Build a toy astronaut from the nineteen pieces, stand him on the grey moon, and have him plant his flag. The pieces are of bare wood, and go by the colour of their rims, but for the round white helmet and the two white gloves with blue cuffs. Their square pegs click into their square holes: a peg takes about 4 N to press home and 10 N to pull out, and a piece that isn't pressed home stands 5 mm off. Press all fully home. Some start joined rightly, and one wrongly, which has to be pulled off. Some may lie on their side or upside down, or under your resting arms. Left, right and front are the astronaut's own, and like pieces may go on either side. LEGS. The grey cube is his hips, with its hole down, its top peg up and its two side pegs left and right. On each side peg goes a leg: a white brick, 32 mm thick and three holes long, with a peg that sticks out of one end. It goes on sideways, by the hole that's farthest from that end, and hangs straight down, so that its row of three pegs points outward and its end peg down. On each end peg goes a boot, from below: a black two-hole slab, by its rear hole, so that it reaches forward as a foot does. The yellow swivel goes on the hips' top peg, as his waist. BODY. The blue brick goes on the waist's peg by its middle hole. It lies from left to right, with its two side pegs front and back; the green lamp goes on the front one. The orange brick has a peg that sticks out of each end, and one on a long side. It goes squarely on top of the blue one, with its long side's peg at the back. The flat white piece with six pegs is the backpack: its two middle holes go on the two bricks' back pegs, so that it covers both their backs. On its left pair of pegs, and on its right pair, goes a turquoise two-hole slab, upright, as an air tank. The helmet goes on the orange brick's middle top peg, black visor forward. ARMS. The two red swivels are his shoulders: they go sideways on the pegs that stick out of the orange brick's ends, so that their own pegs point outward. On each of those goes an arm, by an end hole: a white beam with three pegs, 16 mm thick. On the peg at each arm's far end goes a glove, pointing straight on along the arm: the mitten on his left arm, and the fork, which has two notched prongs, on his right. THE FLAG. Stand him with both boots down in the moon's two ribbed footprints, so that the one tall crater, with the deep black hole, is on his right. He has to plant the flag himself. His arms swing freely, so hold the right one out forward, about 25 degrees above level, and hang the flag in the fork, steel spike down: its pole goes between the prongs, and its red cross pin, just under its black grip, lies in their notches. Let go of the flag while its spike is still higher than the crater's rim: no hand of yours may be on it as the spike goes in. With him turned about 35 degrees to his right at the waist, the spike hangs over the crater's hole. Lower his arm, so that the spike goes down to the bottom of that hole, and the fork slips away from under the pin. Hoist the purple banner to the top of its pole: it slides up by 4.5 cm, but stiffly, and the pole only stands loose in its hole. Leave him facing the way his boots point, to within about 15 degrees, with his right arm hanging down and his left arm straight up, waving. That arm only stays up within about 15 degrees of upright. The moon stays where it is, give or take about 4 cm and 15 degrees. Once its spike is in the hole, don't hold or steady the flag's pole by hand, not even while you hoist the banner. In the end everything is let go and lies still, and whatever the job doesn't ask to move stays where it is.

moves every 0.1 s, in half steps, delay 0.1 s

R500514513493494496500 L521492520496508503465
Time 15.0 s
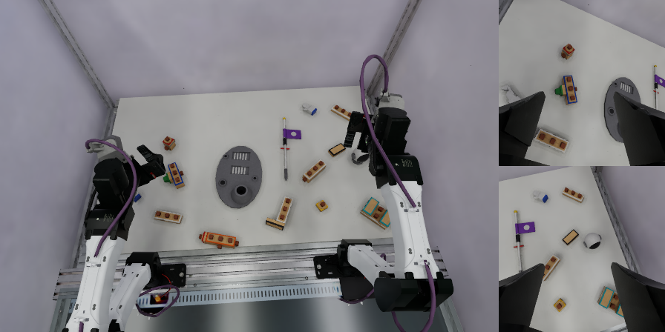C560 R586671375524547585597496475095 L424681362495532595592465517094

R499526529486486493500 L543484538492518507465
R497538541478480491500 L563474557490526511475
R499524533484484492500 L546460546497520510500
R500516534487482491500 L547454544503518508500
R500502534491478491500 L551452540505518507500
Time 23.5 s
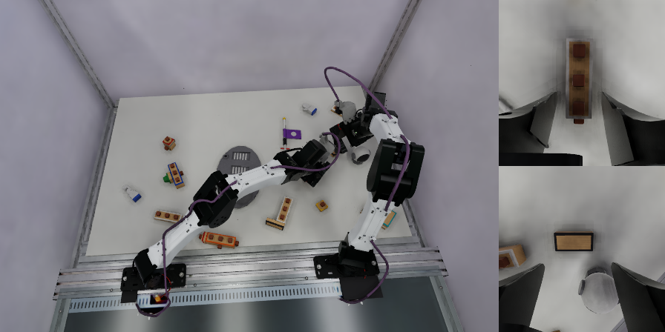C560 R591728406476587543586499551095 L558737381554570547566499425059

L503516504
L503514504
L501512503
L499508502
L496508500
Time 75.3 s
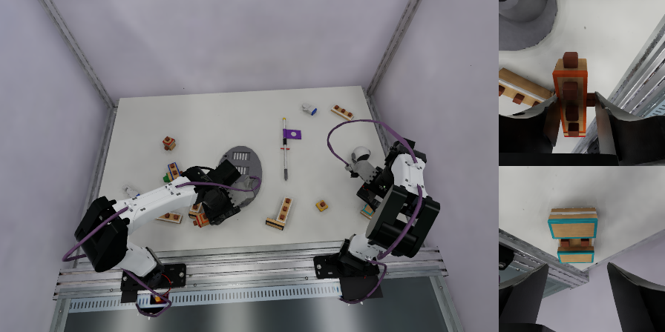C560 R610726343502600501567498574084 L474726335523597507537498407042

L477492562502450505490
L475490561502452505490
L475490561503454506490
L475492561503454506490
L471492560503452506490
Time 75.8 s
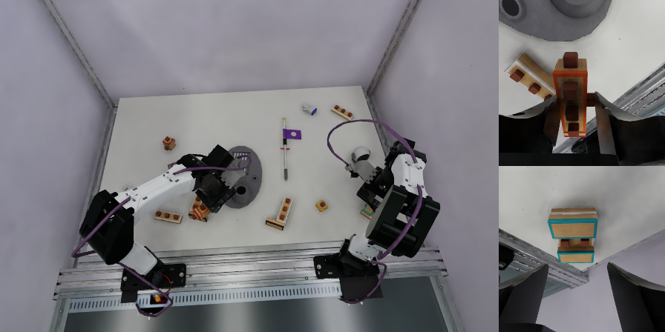C560 R610726343502600501567498574084 L470725345520597512564496423042

L469492560503452506490
L466492561503450506490
L465492563503450506490
L462494564503450506490
L461494563503450506490
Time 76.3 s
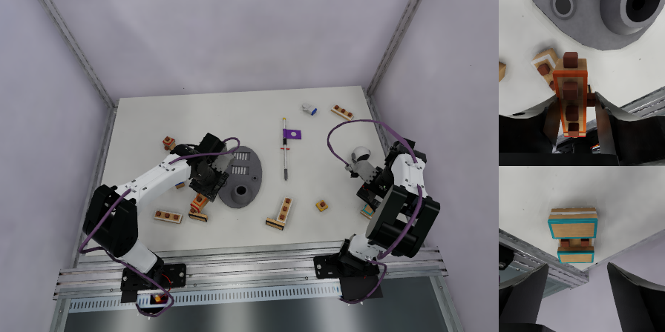C560 R610726343502600501567498574084 L465723354516597517582496444042

L457494561503450508490
L454494562503450508490
L451494560503448506490
L446494560503448506490
L442494560503446506490
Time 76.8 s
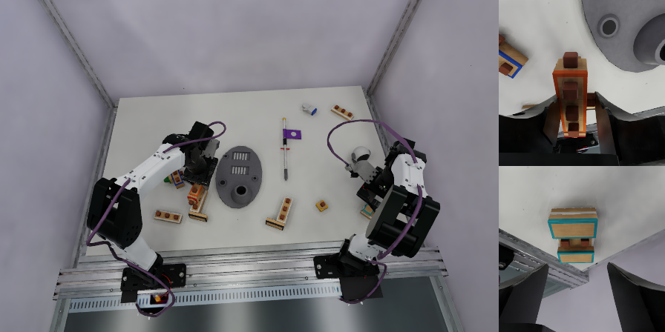C560 R610726343502600501567498574084 L458723363511597521595496469042

L443494563503446506490
L438496563503444506490
L435496561503444508490
L429496558503444508490
L428496557503444508490
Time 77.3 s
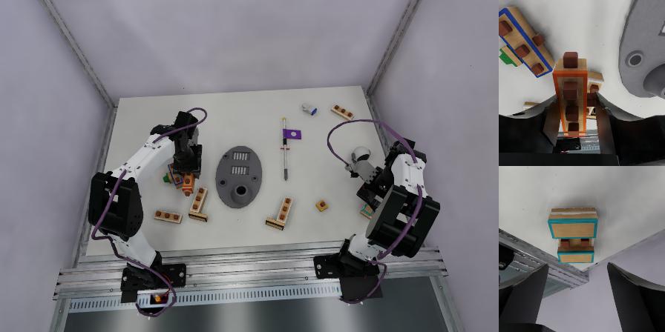C560 R610726343502600501567498574084 L449722373504597523600495500042

L424496555505444507490
L425498554505446507490
L443498540503460508490
L451500542505468507490
L458500541507474508490
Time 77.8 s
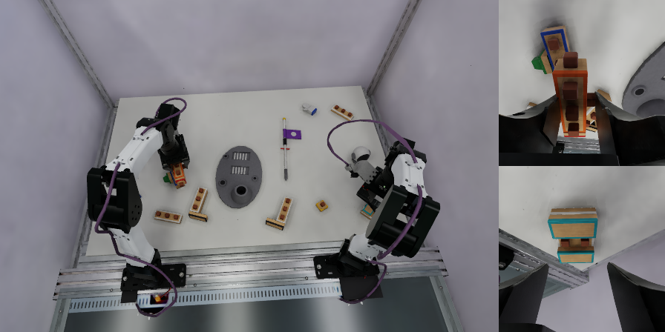C560 R610726343502600501567498574084 L438721381498597525596495529042

L459500540507476508490
L465508534507482508490
L473514526504488509490
L480518521504492509490
L481524515502492510490
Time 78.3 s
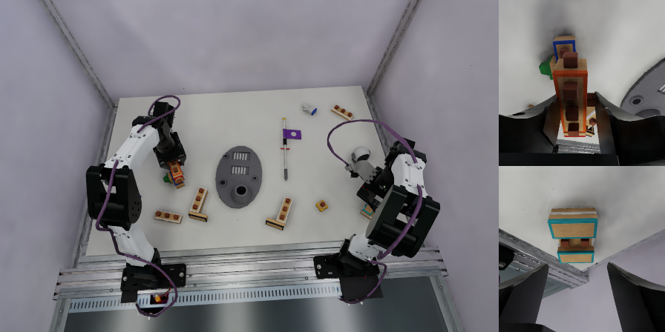C560 R610726343502600501567498574084 L435722383496597526593494537042

L480528512502494510490
L480534508499494511490
L479536505497494510490
L480530508499494511490
L480524508500494509490
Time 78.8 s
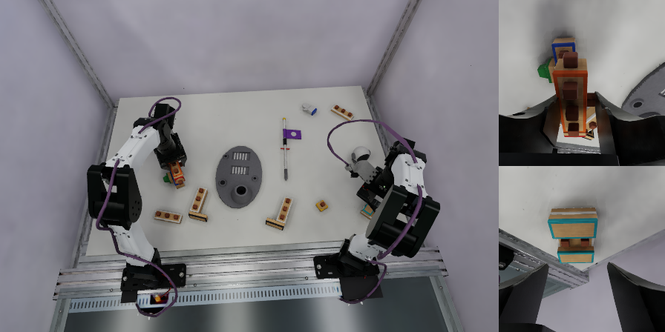C560 R610726343502600501567498574084 L435724383496597525593494537042

L479520510500494509490
L481518510500494509490
L481516510500494509490
L481516510500494509490
L482514509500494509490
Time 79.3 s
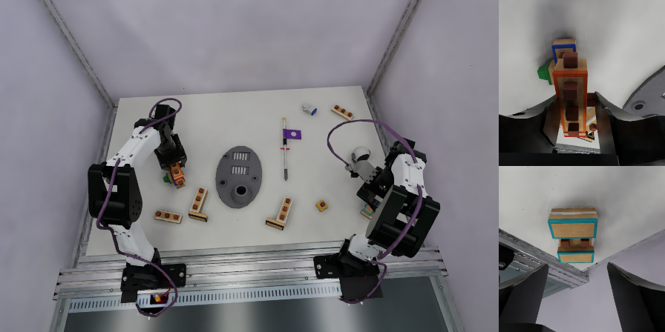C560 R610726343502600501567498574084 L434725383495597525592495538042

L486508506501496507490
L492502503
hold
hold
hold
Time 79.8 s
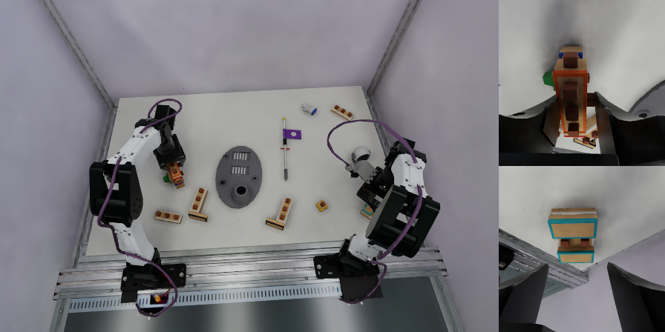C560 R610726343502600501567498574084 L432727385491596525592498540042

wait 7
L499502497
L498504495
L498508495
L498506499
L500500504
L501494507
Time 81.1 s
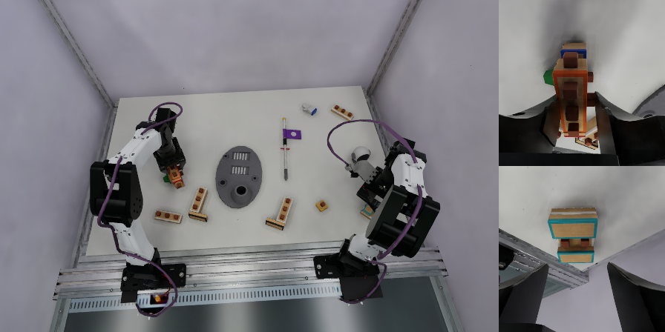C560 R610726343502600501567498574084 L432729383490597523592500540042

L500492509
L499492506
L499492506
L499492506
L500494504
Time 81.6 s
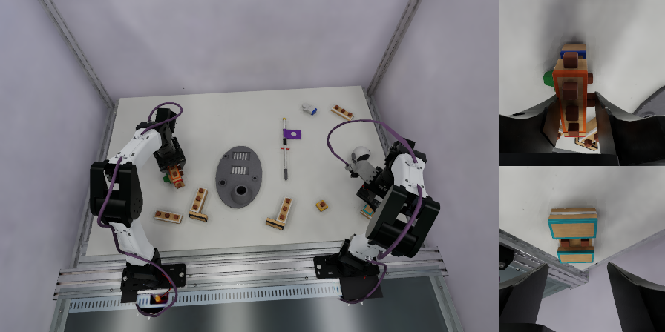C560 R610726343502600501567498574084 L432729383490597524592499540042

L501494503
L501494503
L502494501
L502494501
L502494501
L502494501
L502496501
hold
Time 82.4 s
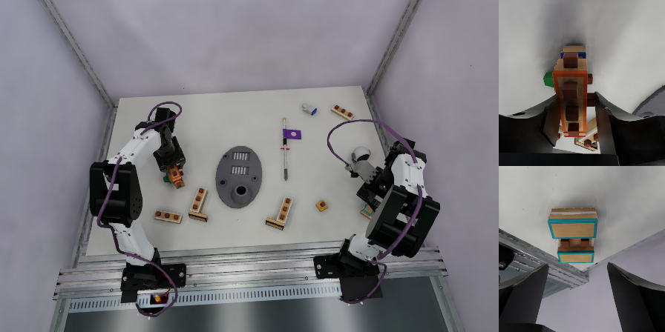C560 R610726343502600501567498574084 L432729384490596525591499540042

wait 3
L500502500
L501504503
L501508503
L499512502
L500514500
L501516498
L500516496
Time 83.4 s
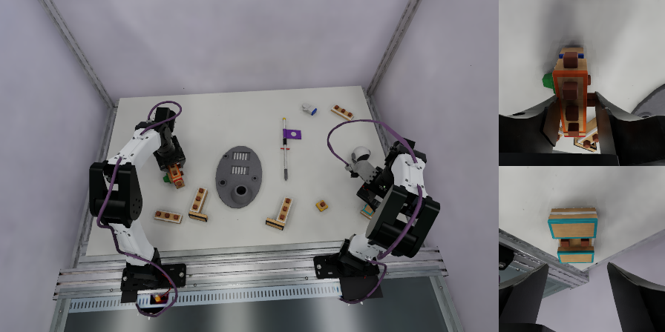C560 R610726343502600501567498574084 L432729384491596526592498540042

L500516496
L500514496
L498514495
L499514493
L499514493
L499512493
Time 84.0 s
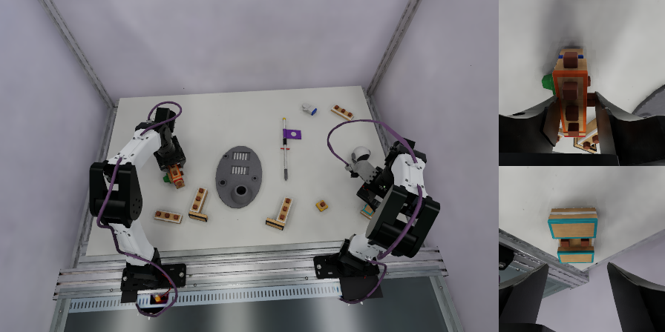C560 R610726343502600501567498574084 L432729384491596526592497540042

L499510497
L499510497
L499508497
L499508497
L499508497
L499508497
L499508497
L499508497
L499508497
L499508497
L500508496496496498490
L499510493495492497490
L496510495495500497490
L493510496495510497490
L495510493494502499490
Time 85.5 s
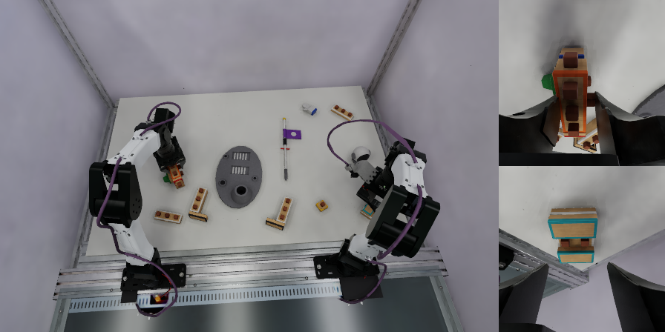C560 R610726343502600501567498574084 L432730384492596526591497540042

L497508489495494502490
L495508493495500504490
L493508496495508504490
L496508495495504504490
L497508496495500504490
L497508496495498504490
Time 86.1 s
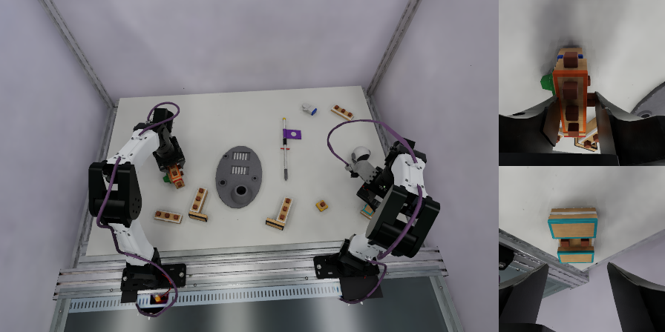C560 R610726343502600501567498574084 L432730384495596526592495539042

L497508496495498504490
L497508496495498504490
L497508496495498504490
L497508496495498504490
L497508496495498504490
L497508496495498504490
L497508496495498504490
L497508496495498504490
L497508496495498504490
L497508496495498504490
L497508496495498504490
L497508496495498504490
L498508495497494505490
L499510493496490507490
L497510494496498507490
L491510495496506507490
L493510492497500505490
L499510488497492505490
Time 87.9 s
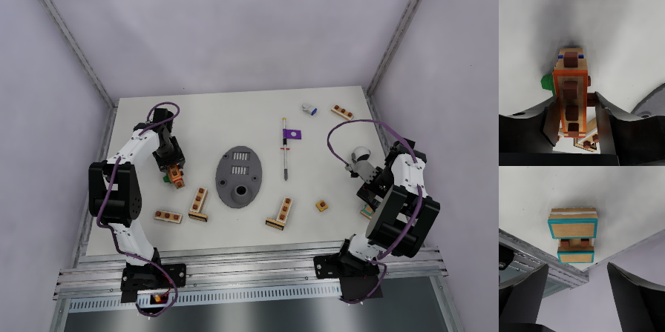C560 R610726343502600501567498574084 L432730384494596526592495540042

L497510492497500505490
L496510495497508505490
L496510495496504507490
L500510496497500505490
L500510496497500505490
L500510496497500505490
L498510495497500505490
L498510495497500505490
L498510495496500507490
L500510496497500505490
L498510495497500505490
L497510496497500505490
L497510496496500507490
L498510495497500505490
L498510495497500505490
L497510496496500507490
L498510495497500505490
L501490498496500507490
L502472501496500507490
L499466497496500507490
L497462494496500507490
L498468495
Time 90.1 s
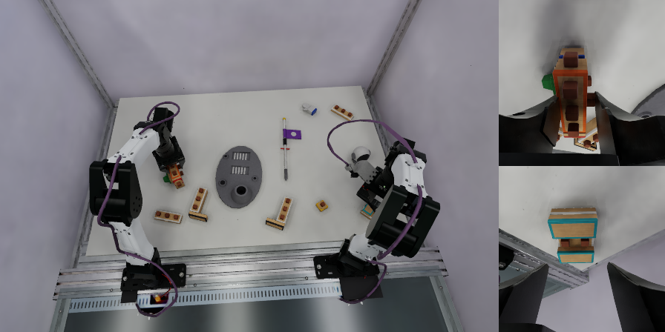C560 R610726343502600501567498574084 L432730384493597524591497540042

L499474502
L500480504504500505490
L500486504504500505490
L500492504504500505490
L500492504504500505490
L499492502504500505490
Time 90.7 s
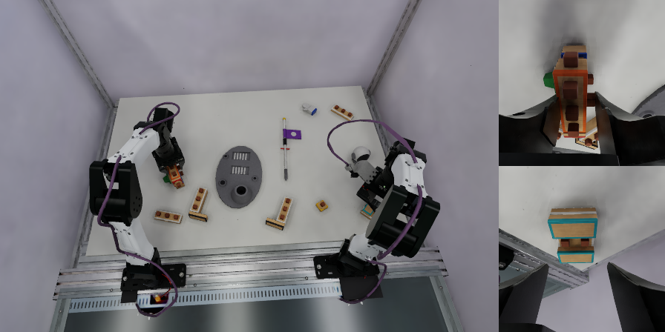C560 R610726343502600501567498574084 L431730383493597523591497540042

L500488504504500505490
L500484504504500505490
L501482507504500505490
L499482506504500505490
L501482507504500505490
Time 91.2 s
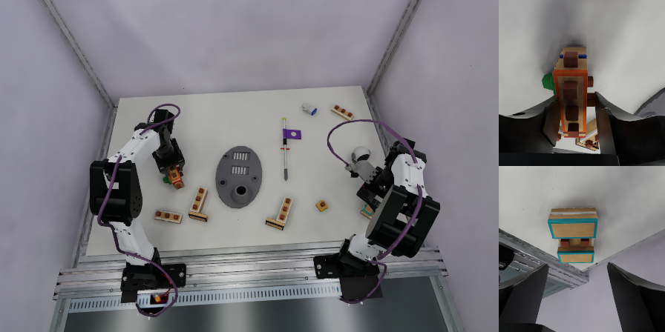C560 R610726343502600501567498574084 L431731383493597522591498540042

L501482507
L501482507
L501482507
L502484505
L502488505
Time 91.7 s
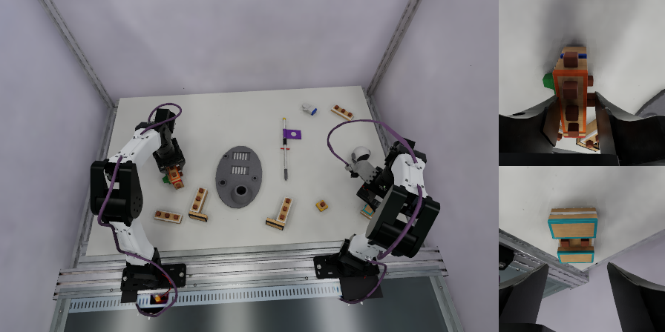C560 R610726343502600501567498574084 L431730383491597523592500540042

L503492504
L502492501
L502494501
L502494501
L502494501
L502494501
L502494501
hold
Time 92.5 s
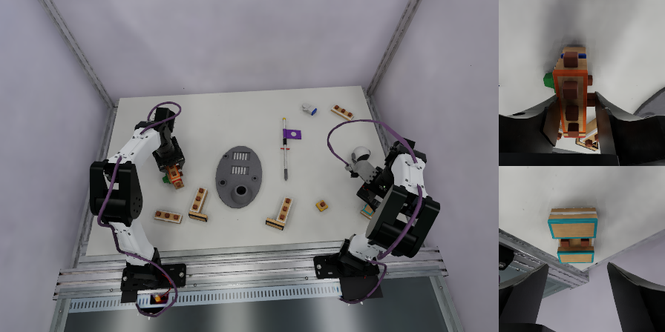C560 R610726343502600501567498574084 L431729383490597524591499540042

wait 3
L501502498
L500504496
L500508496
L500512496
L500514496
L500516496
L500516496
L500516496
L500516496
L500516496
L500516496
L500512496
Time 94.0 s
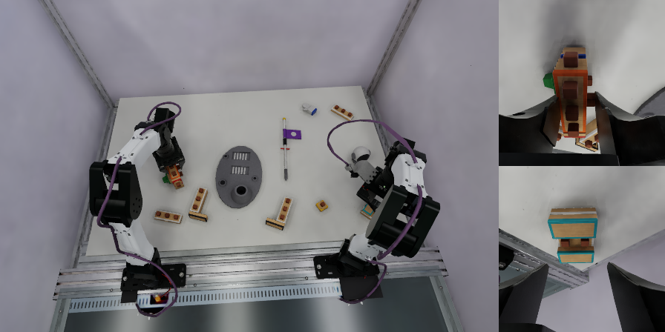C560 R610726343502600501567498574084 L431730383490597524591499540042

L501506498
hold
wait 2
L501506503501498498490
L500510504501496498490
L504510500501504498490
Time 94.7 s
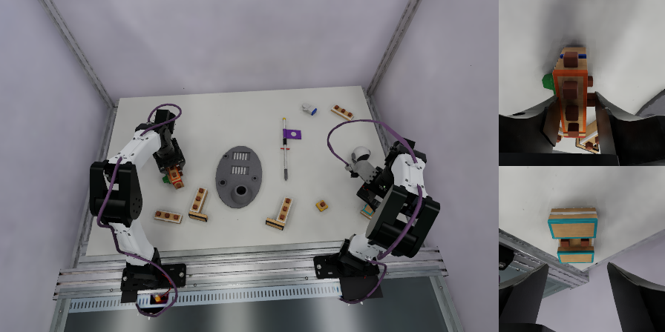C560 R610726343502600501567498574084 L431731383491597524591499540042

L510506498501512498490
L505504503500504500490
L501504507500494500490
L503504504500500500490
L505504498500510500490
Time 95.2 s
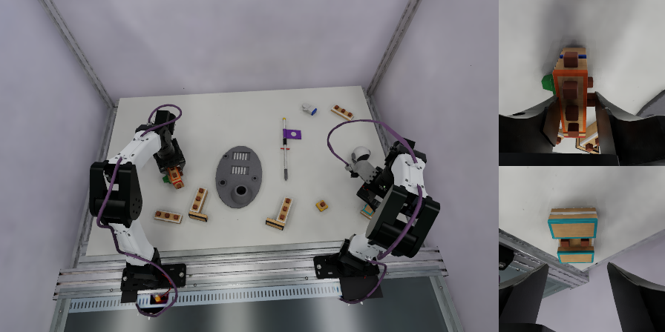C560 R610726343502600501567498574084 L431731383491596525592498540042

L504504497500506500490
L500504500500502500490
L501504498
L500504500
L501504498
L501504498
L501504498
L500504500
L501504498
L500504500
L500504500
L500504500
L500504500
L501504498
L500504500
L501528480489498499490
L502552461482498500490
L501556458480498499490
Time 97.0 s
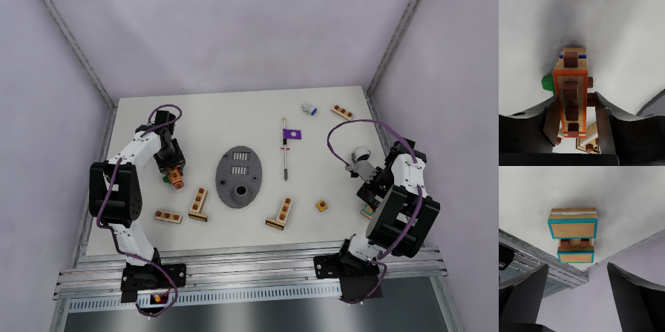C560 R610726343502600501567498574084 L431731383491596526592498539042

L501572442471496499490
L500588426462496499490
L498582425456500502490
L497578422448506505490
L497572428450506506490
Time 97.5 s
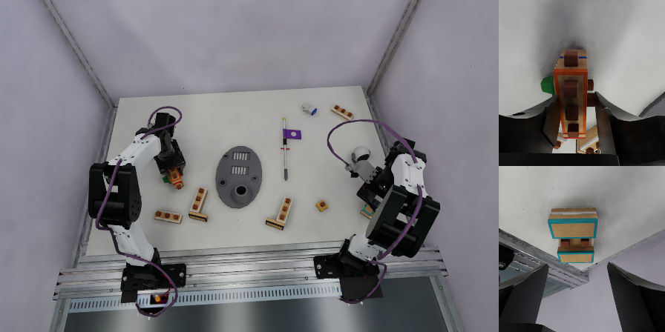C560 R610726343502600501567498574084 L431733383491596528592497539042

L497564436454506506490
L498542456471502503490
L499522479488500501490
L499510493496500500490
L500498500501498498490
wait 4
R500500500500500500508 L499502493497500501521
R500500500500500500508 L497504487495500502521
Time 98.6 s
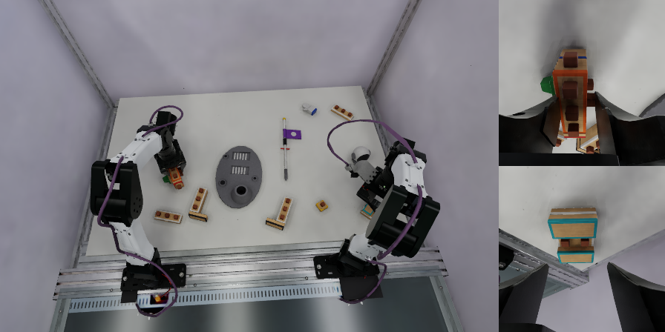C560 R610726343502600501567498574085 L432733383491596525592499539042

R500500500500500500506 L500482482495500502520
L501456480
L504432475
L506412476497502501500
L507398481501510498500
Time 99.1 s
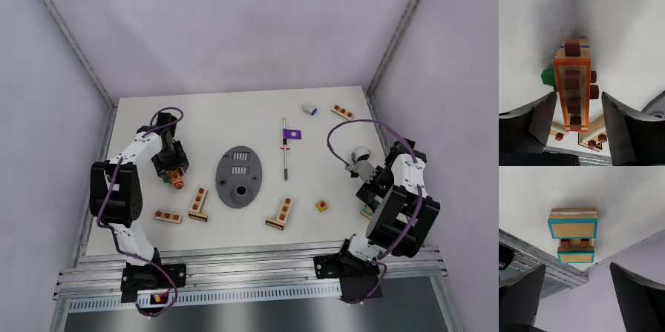C560 R610726343502600501567498574091 L432731380491597521593500538061

L506398483499518497500
L498416478496530495500
L489432478492542494500
L481454476491550491500
L475466478492554489500
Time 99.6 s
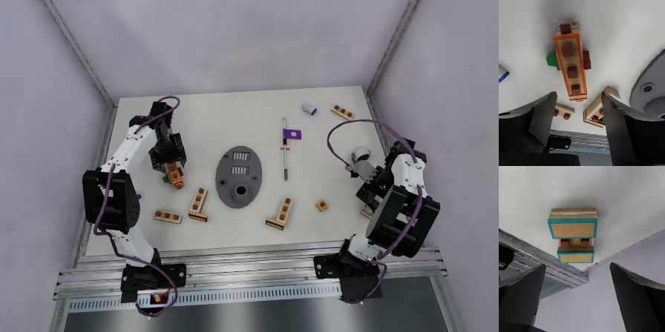C560 R610726343502600501567498574091 L433718379498597523597497525061

L473474479495554488500
L475478483497556487500
L479482485501558485500
L479484485504558484500
L481488485506558483500
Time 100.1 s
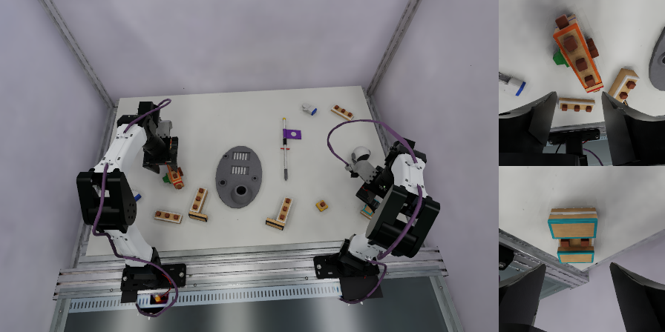C560 R610726343502600501567498574091 L429718376511598518599489495061

L481492484506558483500
L485496481506556483500
L487498482509556482500
L487498482512554481500
L489498483513552480500
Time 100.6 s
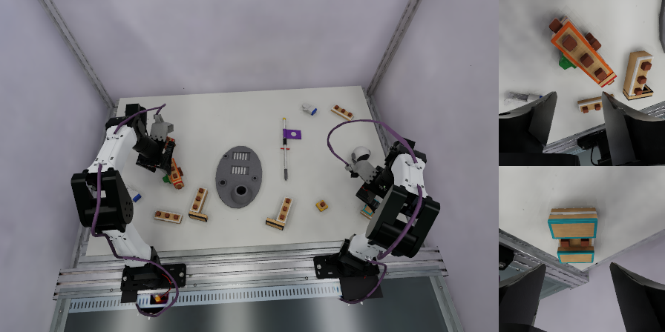C560 R610726343502600501567498574091 L424719376526595517592482465061

L490496488517550480500
L493494492519550481500
L497496494522550480500
L497494496526548480500
L496494498529548479500
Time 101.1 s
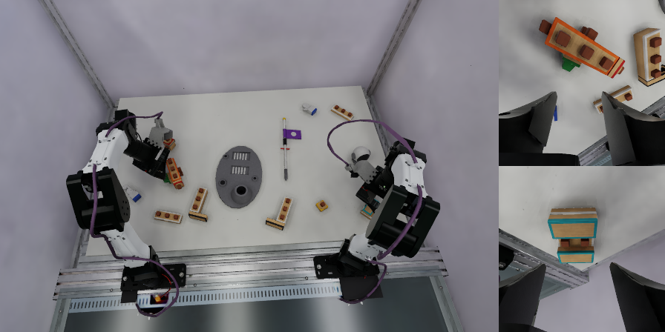C560 R610726343502600501567498574091 L421721375539591516577478440061

L496494503532546478500
L497490510538546479500
L498492512541546478500
L497496514542544479500
L496498516543540482500
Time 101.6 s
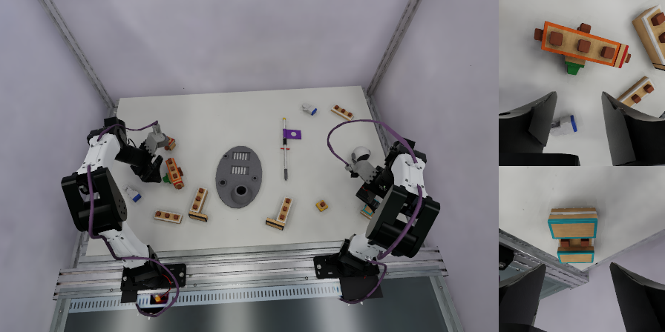C560 R610726343502600501567498574091 L418723375552583520557483419061

L498504512536532483500
L503506506528524485500
L505506503520516488500
L506508501514512487500
L504508500511510488500
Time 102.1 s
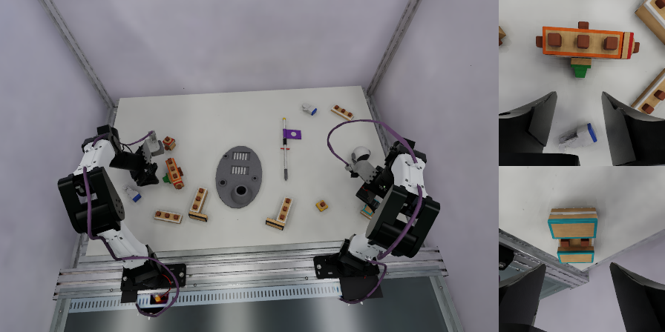C560 R610726343502600501567498574091 L417726376560576524543495410061

L503508499508508488500
L504508497506506488500
L506506497502504488500
L506502497499502488500
L509502496498502490500
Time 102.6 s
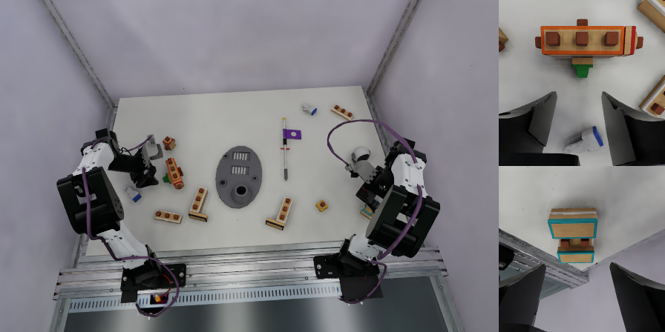C560 R610726343502600501567498574091 L416728377562574526539501408061

L509502496497500489500
L507502495497500489500
L507502495496500491500
L505502496495500493500
L505498496
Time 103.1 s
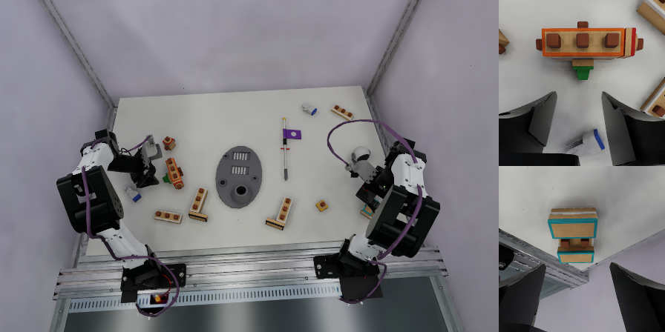C560 R610726343502600501567498574091 L417728377564572527538500408061

L502496496
L501494498
L499494502
L498494504
L497494505
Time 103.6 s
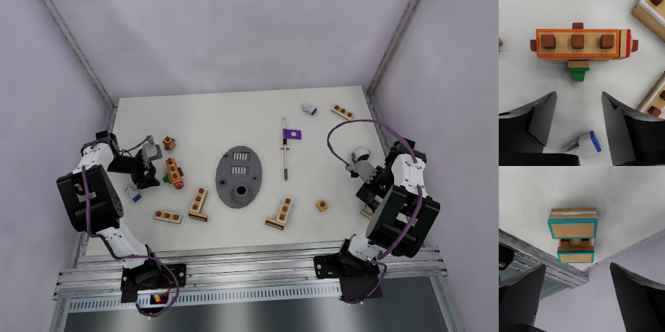C560 R610726343502600501567498574091 L418729376566571525538497408062

L497496505
L498498504
hold
hold
R500514500501498498500 L503502506504498502484
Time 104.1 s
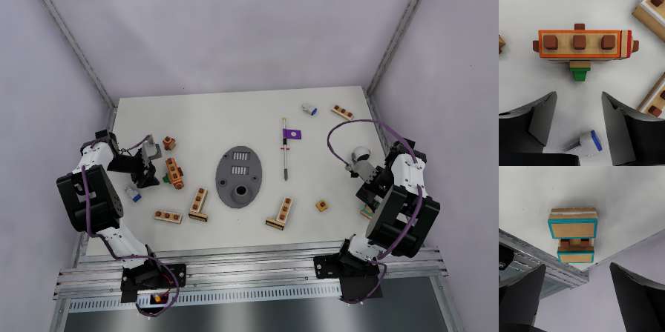C560 R610726343502600501567498574091 L417728376566571525538498408062

R502526501504496497500 L509506514504496502484
R501540498504496497500 L515510515505496503488
R500546496 L520514513505496503500
R502546501 L525518508
R504546505 L527520505
